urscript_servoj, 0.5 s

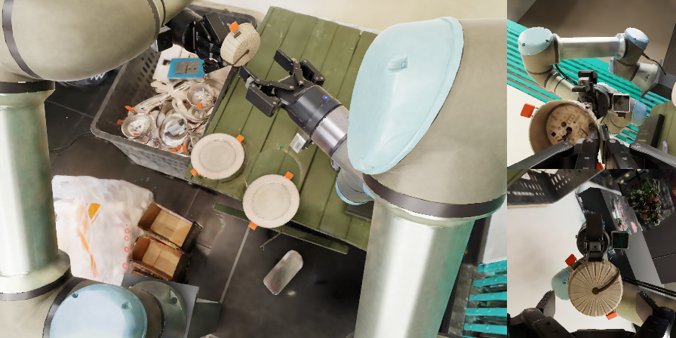R joints 98 -50 131 -263 -47 25, 478 115 232, 62 78 4, -73 56 39, 87. L joints 89 -39 69 -14 -147 81, 500 168 200, -55 -82 14, -40 11 -91, 6. Camera 77 3 765, 34 15 -93, 18 -98 -9
servoj([1.7075, -0.8801, 2.2784, -4.5924, -0.8119, 0.4450]) # right
rq_move(2) # right
servoj([1.5501, -0.6841, 1.1973, -0.2456, -2.5625, 1.4061]) # left
rq_move(239) # left

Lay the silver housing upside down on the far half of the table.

servoj([1.7470, -0.8720, 2.2265, -4.5475, -0.8496, 0.4444]) # right
rq_move(1) # right
rq_move(255) # left
